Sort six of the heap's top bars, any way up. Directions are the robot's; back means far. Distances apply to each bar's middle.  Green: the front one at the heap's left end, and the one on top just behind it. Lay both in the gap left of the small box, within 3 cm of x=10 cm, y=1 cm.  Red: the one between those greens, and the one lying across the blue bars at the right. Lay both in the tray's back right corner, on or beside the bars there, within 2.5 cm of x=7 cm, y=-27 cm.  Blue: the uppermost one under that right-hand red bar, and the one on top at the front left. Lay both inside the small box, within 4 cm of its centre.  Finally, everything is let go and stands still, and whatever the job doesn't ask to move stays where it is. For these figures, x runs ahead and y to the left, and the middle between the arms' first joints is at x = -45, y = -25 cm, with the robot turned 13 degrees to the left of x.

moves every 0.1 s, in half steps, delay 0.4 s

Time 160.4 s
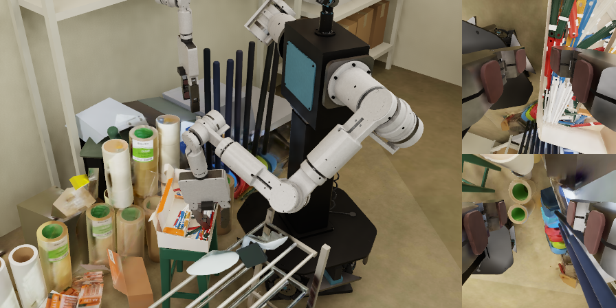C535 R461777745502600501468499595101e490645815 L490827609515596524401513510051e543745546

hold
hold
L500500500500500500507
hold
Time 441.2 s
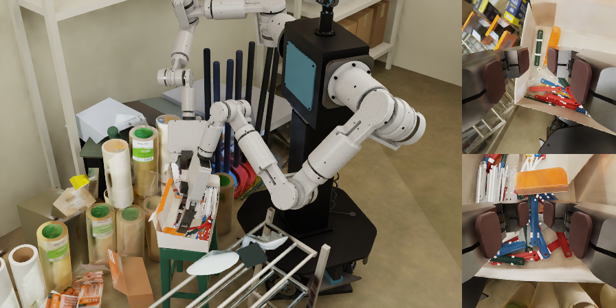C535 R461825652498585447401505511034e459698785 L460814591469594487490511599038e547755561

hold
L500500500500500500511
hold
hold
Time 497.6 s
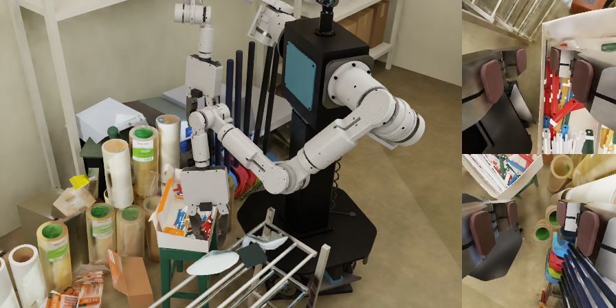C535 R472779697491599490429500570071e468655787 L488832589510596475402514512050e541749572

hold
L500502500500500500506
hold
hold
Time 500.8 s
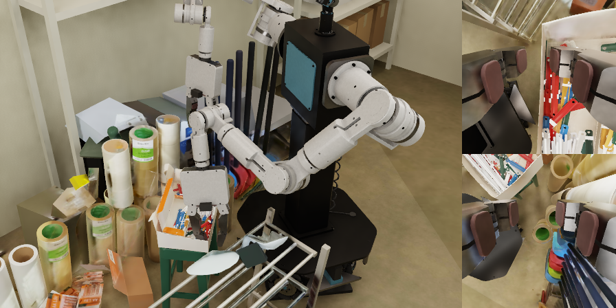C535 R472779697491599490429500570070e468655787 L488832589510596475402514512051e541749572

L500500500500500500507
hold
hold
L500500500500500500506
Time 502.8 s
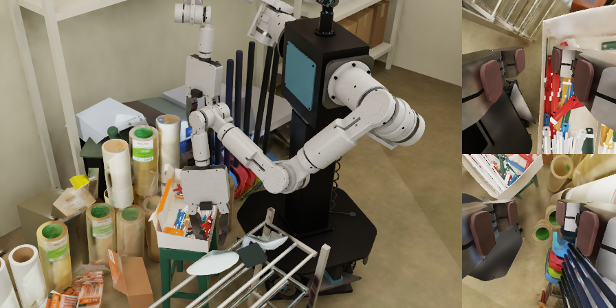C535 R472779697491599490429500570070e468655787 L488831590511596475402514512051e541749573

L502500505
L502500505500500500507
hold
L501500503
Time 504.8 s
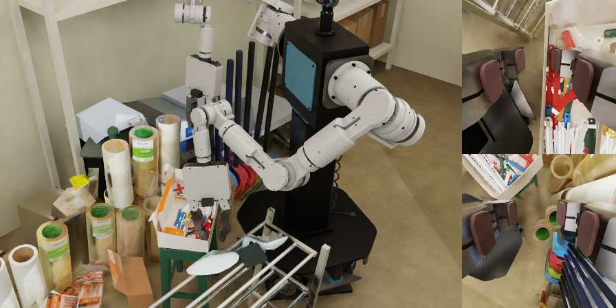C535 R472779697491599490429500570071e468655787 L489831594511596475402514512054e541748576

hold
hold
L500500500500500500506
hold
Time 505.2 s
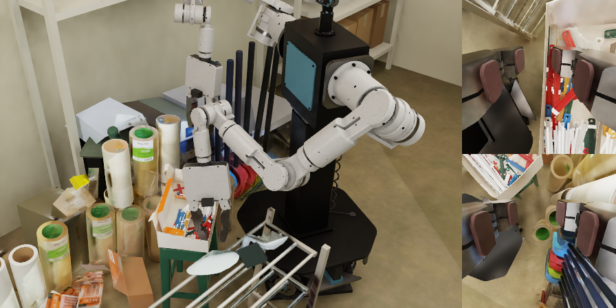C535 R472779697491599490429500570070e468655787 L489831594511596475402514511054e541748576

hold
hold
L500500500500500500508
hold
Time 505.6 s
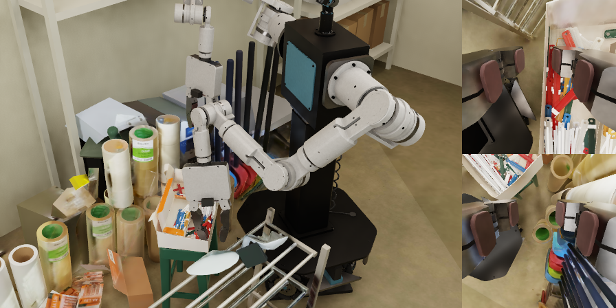C535 R472779697491599490429500570070e468655787 L489831594511596475402514511053e541748576

hold
L500500500500500500506
L500500500500500500505
hold
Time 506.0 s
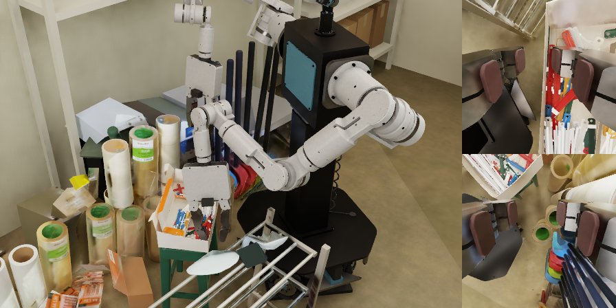C535 R472779697491599490429500570071e468655787 L489831594511596475402514511051e541748576

hold
L500500500500500500508
hold
hold
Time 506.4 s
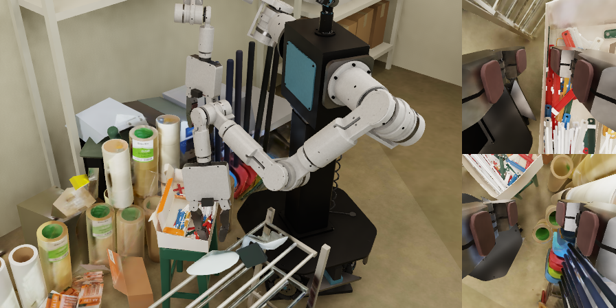C535 R472779697491599490429500570070e468655787 L489831594511596475402514511049e541748576

L500500500500500500506
hold
hold
hold
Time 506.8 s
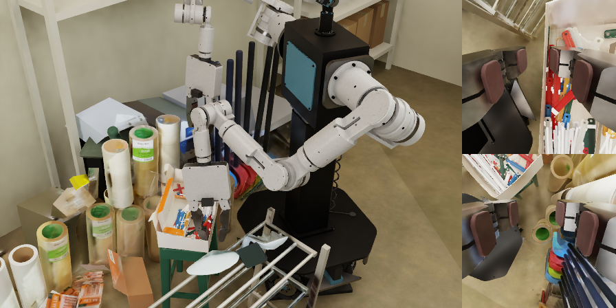C535 R472779697491599490429500570070e468655787 L489831594511596475402514511049e541748576

L500500500500500500508
hold
hold
L500500500500500500505
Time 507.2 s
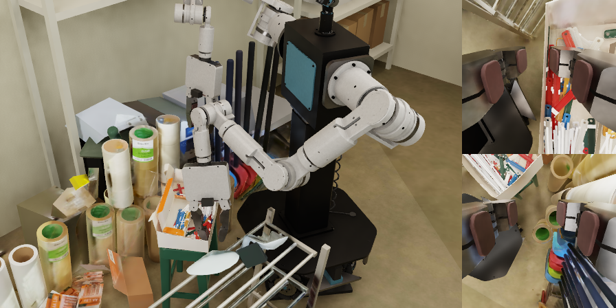C535 R472779697491599490429500570071e468655787 L489831594511596475402514511051e541748576

hold
hold
hold
L500500500500500500508
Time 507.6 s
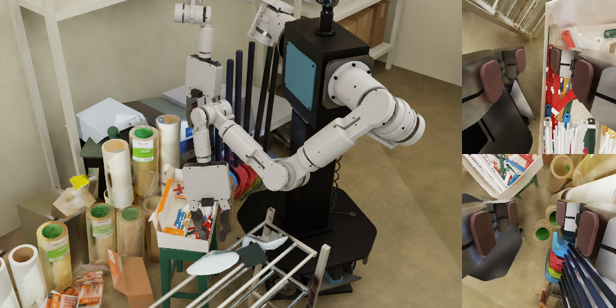C535 R472779697491599490429500570070e468655787 L489831594511596475402514511054e541748576

hold
hold
hold
L500500500500500500506
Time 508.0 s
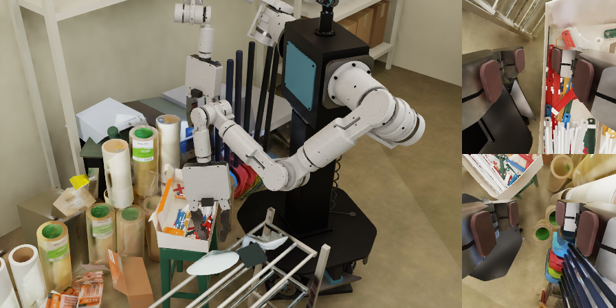C535 R472779697491599490429500570070e468655787 L489831594511596475402514511055e541748576

hold
hold
L500500500500500500508
hold
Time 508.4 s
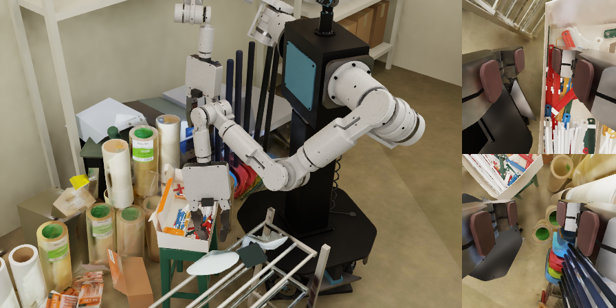C535 R472779697491599490429500570071e468655787 L489831594511596475402514511053e541748576

hold
L500500500500500500505
L500500500500500500506
hold
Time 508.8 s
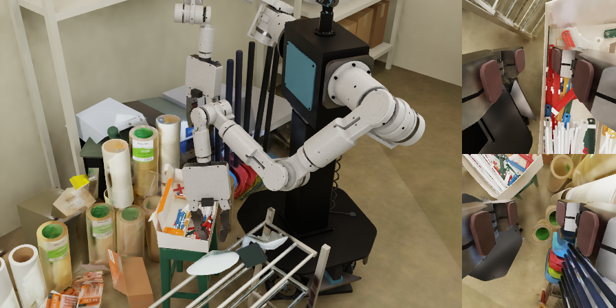C535 R472779697491599490429500570070e468655787 L489831594511596475402514511051e541748576

hold
L500500500500500500507
hold
hold
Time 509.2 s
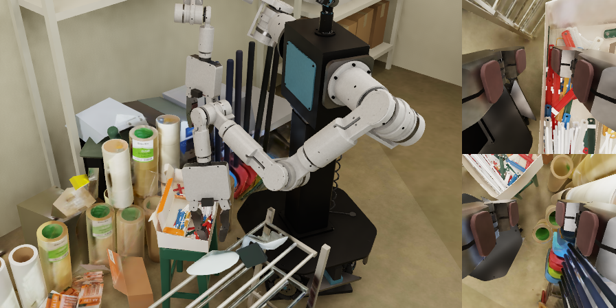C535 R472779697491599490429500570070e468655787 L489831594511596475402514511049e541748576

hold
L500500500500500500508
hold
hold
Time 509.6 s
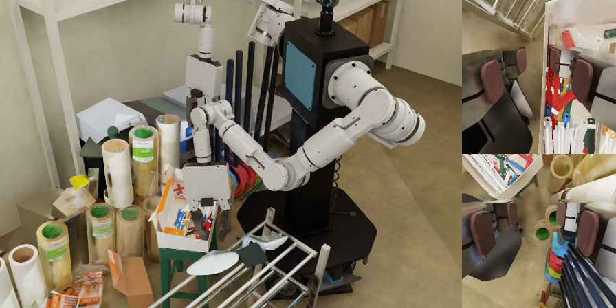C535 R472779697491599490429500570071e468655787 L489831594511596475402514511048e541748576

L500500500500500500506
hold
hold
hold
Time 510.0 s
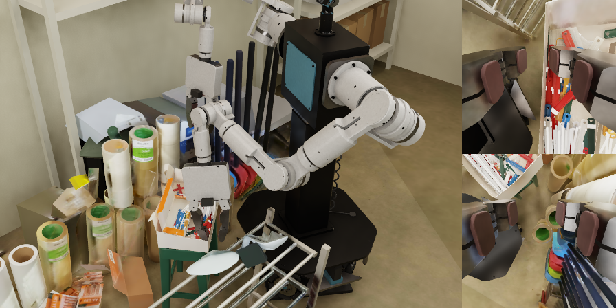C535 R472779697491599490429500570070e468655787 L489831594511596475402514511049e541748576

L500500500500500500508
hold
hold
L500500500500500500505
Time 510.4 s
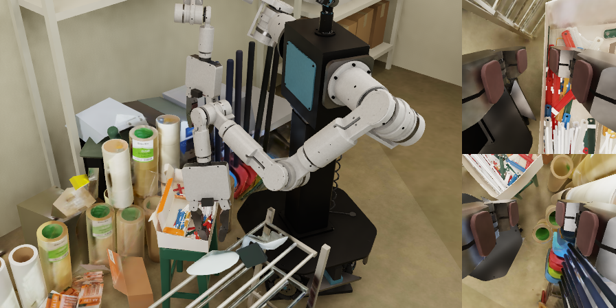C535 R472779697491599490429500570070e468655787 L489831594511596475402514511051e541748576

L500500500500500500506
hold
hold
L500500500500500500507
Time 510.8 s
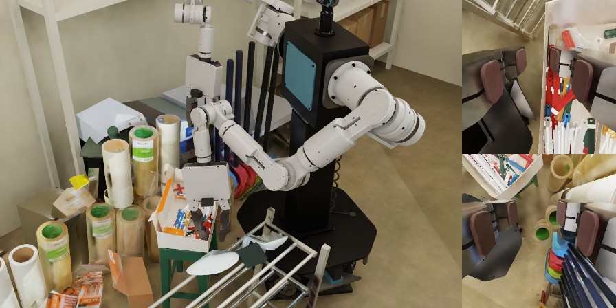C535 R472779697491599490429500570071e468655787 L489831594511596475402514511053e541748576

hold
hold
hold
L500500500500500500508
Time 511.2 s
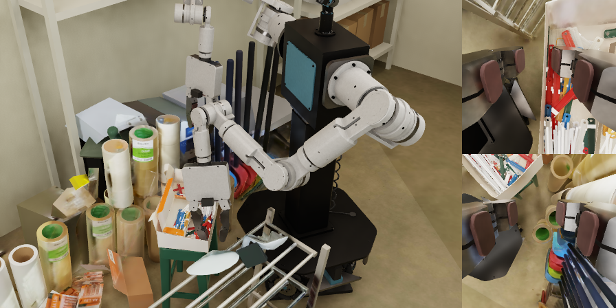C535 R472779697491599490429500570070e468655787 L489831594511596475402514511054e541748576

hold
L501498498
L501496498500500500506
L499496497
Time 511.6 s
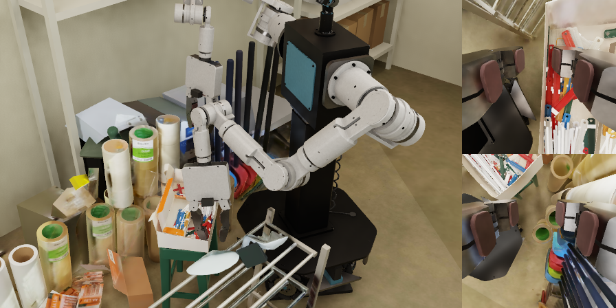C535 R472779697491599490429500570070e468655787 L489831594511596475402514511054e541748576

L499496497
hold
L501498503499500502508
L503496503
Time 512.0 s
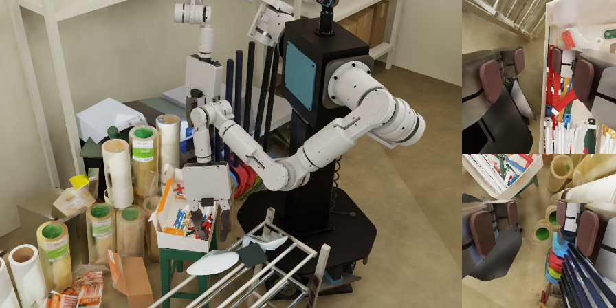C535 R472779697491599490429500570071e468655787 L489831594511596475402514512053e541748576

L501496503
L501498503500500500505
hold
L501500504
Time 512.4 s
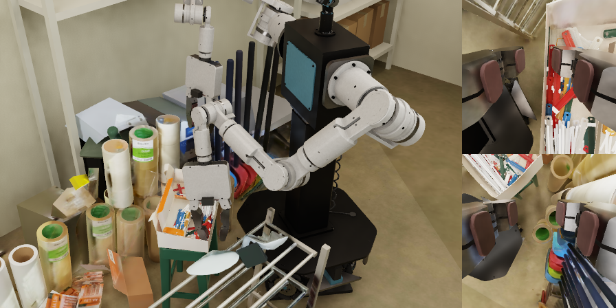C535 R472779697491599490429500570070e468655787 L489830595510596475402514512051e541748576

L502500505
L502500505500500500509
L501500504
hold
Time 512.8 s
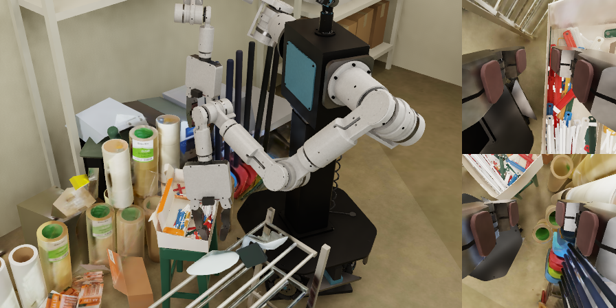C535 R472779697491599490429500570070e468655787 L490830595510596475402514512048e541749576

L501502503
L501504503500500500506
hold
hold
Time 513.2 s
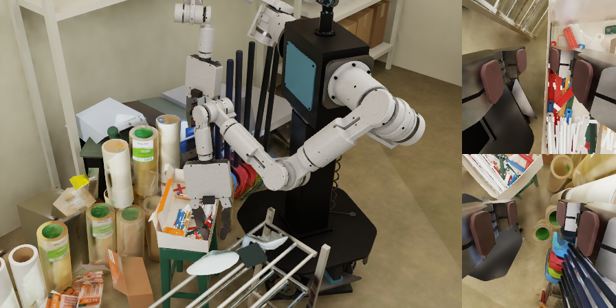C535 R472779697491599490429500570071e468655787 L490830596510596475402514512049e541749577

L500502500500500500507
L500504500
L500504500
L500504500
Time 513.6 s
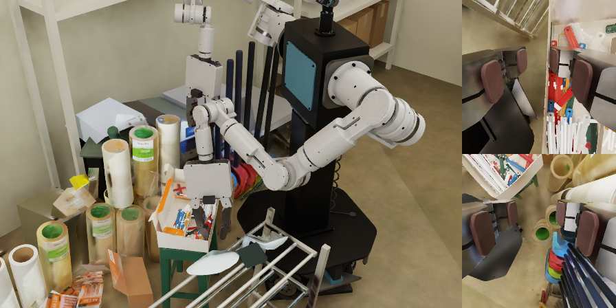C535 R472779697491599490429500570070e468655787 L490830596510596475402514512050e541749577

hold
L500504500
L500504500
hold
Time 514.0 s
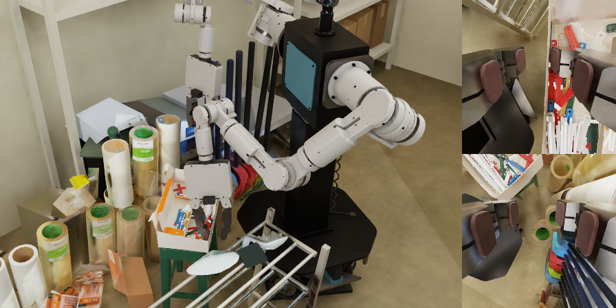C535 R472779697491599490429500570070e468655787 L490830596510596475402514512052e541749577

hold
hold
hold
L500498500
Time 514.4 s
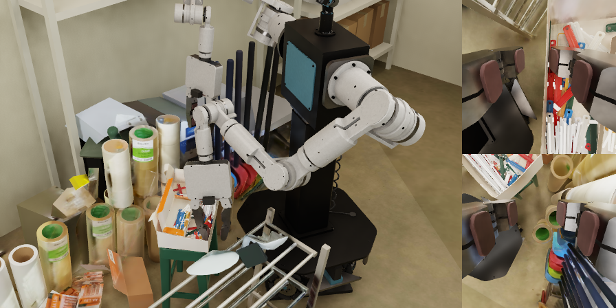C535 R472779697491599490429500570071e468655787 L490831596510596475402513512051e541749577

L500496500
L502496501
L502496501
hold
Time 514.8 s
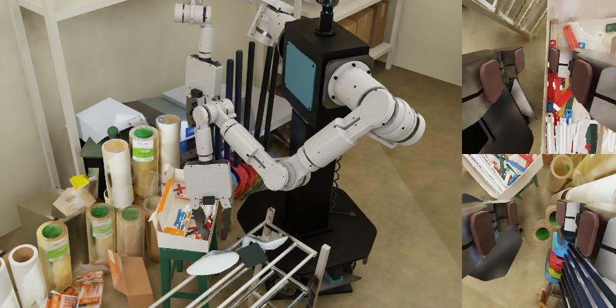C535 R472779697491599490429500570070e468655787 L490831596510596475402513512051e541749577

hold
L497500501
L496500501
L496500501
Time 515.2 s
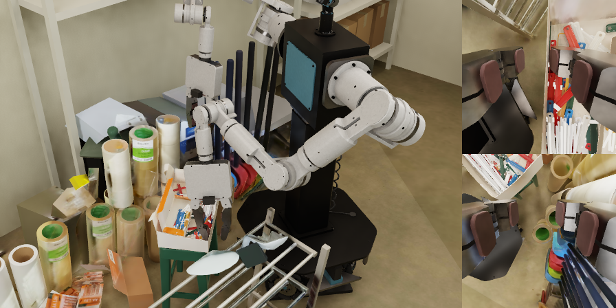C535 R472779697491599490429500570070e468655787 L490830596510596475402513512052e541749577

L496500501
L496500501
L496498501
L496498501
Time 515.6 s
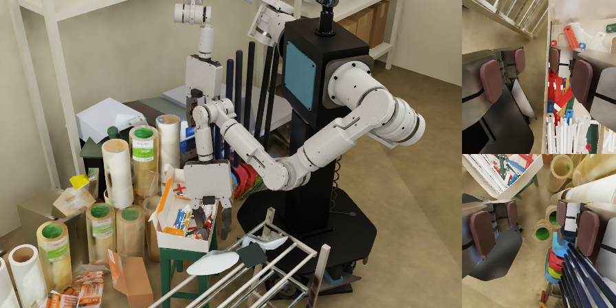C535 R472779697491599490429500570072e468655787 L490830596510596475402514512052e541749577

L496500501
L496504501
L496502501
hold
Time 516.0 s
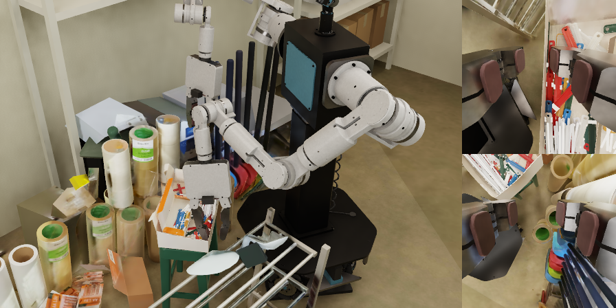C535 R472779697491599490429500570070e468655787 L489830596510596474402514512052e540748577

hold
hold
hold
hold
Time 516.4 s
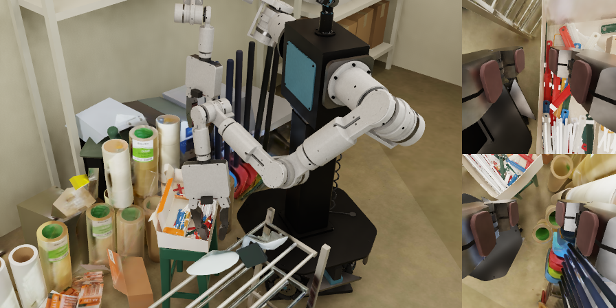C535 R472779697491599490429500570070e468655787 L488830596510596474402514512051e540747578

hold
L500498500
L502496501
hold
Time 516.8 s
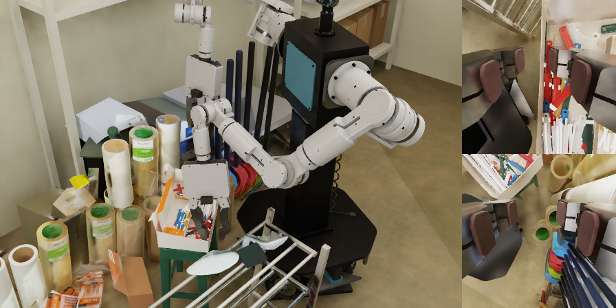C535 R472779697491599490429500570071e468655787 L488830596510596474402514512052e540747578

hold
hold
hold
hold
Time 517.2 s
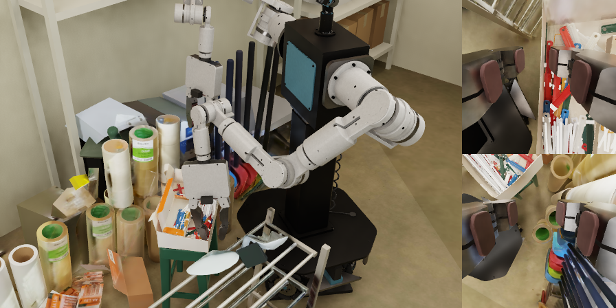C535 R472779697491599490429500570070e468655786 L488830596510596474402514512052e540747578

hold
hold
hold
hold
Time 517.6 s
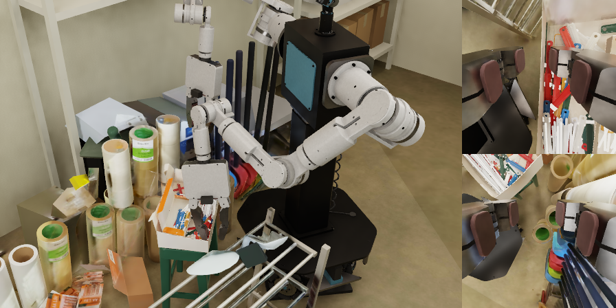C535 R472779697491599490429500570070e468655786 L488830596510596474402514512052e540747578

hold
hold
hold
hold
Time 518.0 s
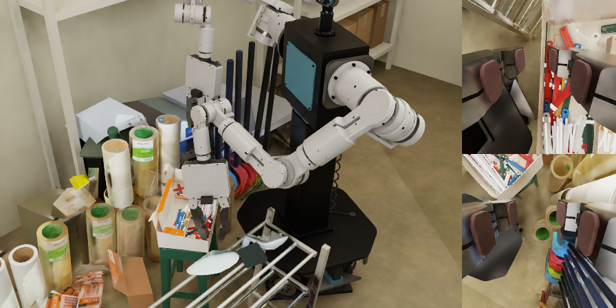C535 R472779697491599490429500570071e468655786 L488830596510596474402514512052e540747578

hold
hold
hold
hold
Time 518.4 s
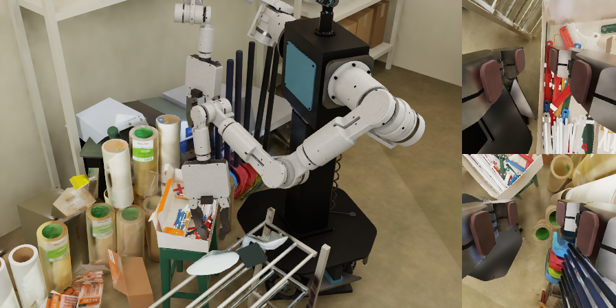C535 R472779697491599490429500570070e468655786 L488830596510596474402514512052e540747578

hold
hold
hold
hold
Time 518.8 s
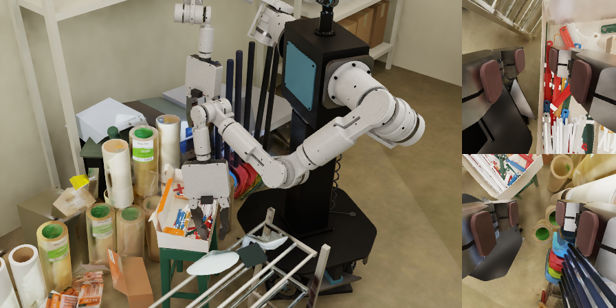C535 R472779697491599490429500570070e468655786 L488830596510596474402514512052e540747578

hold
hold
hold
hold
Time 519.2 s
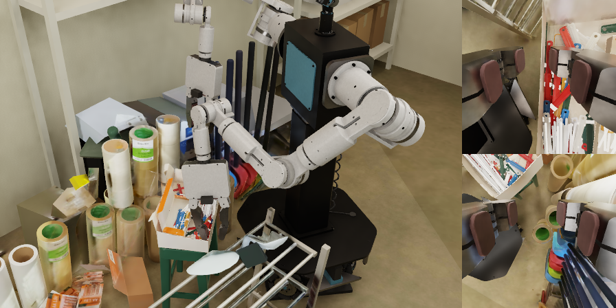C535 R472779697491599490429500570071e468655786 L488830596510596474402514512052e540747578

hold
hold
hold
hold
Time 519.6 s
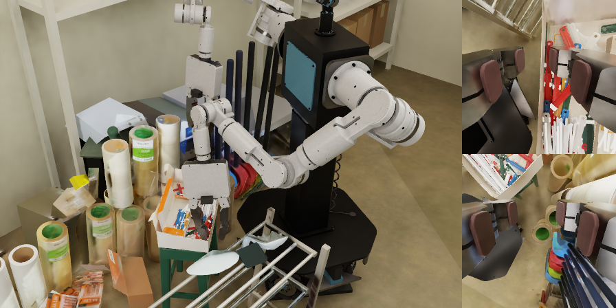C535 R472779697491599490429500570070e468655786 L488830596510596474402514512052e540747578

hold
hold
hold
hold
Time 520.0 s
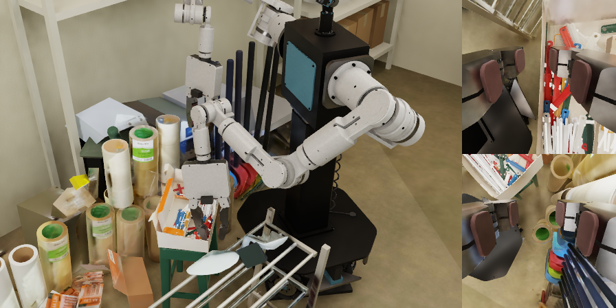C535 R472779697491599490429500570070e468655786 L488830596510596474402514512052e540747578

hold
hold
hold
hold
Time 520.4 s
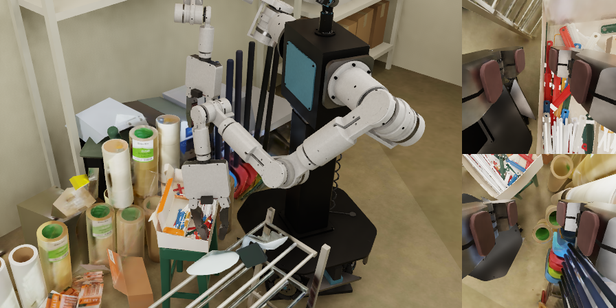C535 R472779697491599490429500570071e468655786 L488830596510596474402514512052e540747578

hold
hold
hold
hold
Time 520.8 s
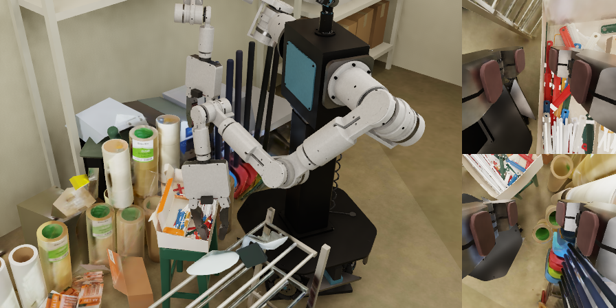C535 R472779697491599490429500570070e468655786 L488830596510596474402514512052e540747578

hold
hold
hold
hold
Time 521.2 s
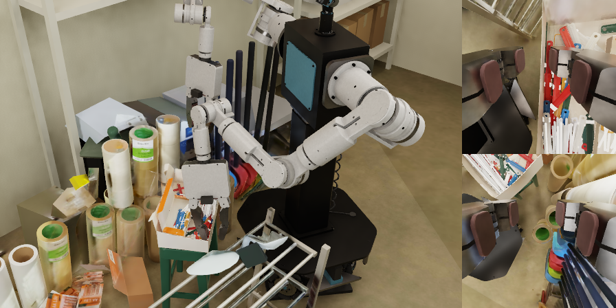C535 R472779697491599490429500570070e468655786 L488830596510596474402514512052e540747578

hold
hold
hold
hold
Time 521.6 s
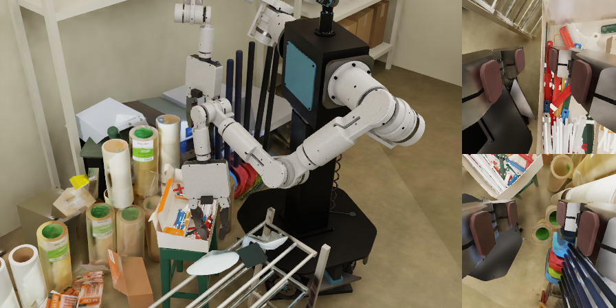C535 R472779697491599490429500570071e468655786 L488830596510596474402514512052e540747578

hold
hold
L498500499
L496500501
